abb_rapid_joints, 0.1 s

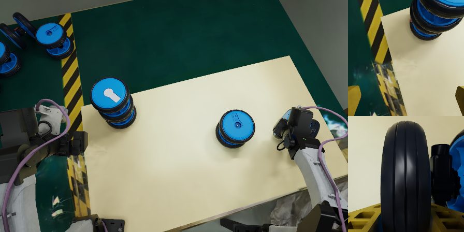R joints -8 95 64 -25 14 18, 403 -403 109, 50 -31 -81, -51 -86 1, 33. L joints 14 77 97 -83 6 12, 274 358 304, 46 1 -89, 0 -100 -1, 94. Camera 109 26 956, 35 2 -93, 5 -100 0
T_ROB_R: MoveAbsJ [-7.9,94.8,63.5,-25.1,13.6,18.4], vmax, fine, tool0;
T_ROB_R: g_MoveTo 32.8;
T_ROB_L: MoveAbsJ [13.6,77.3,97.4,-83.2,6.0,12.1], vmax, fine, tool0;
T_ROB_L: g_MoveTo 94.4;

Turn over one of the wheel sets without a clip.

T_ROB_R: MoveAbsJ [-8.3,91.7,73.7,-34.9,13.0,19.6], vmax, fine, tool0;
T_ROB_R: g_MoveTo 0.0;
